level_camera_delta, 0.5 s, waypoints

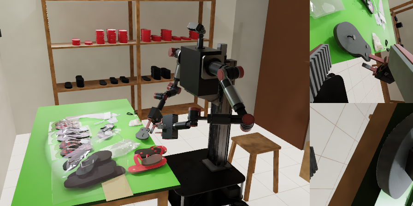R -42 878 1828, -41 65 -64, -36 -76 -55, 70. L 16 717 1511, -63 39 67, 3 -85 53, 47. Camera 868, 0 34 94, 100 0 0

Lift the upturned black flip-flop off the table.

R511499501492505505500 L489497516516509497498
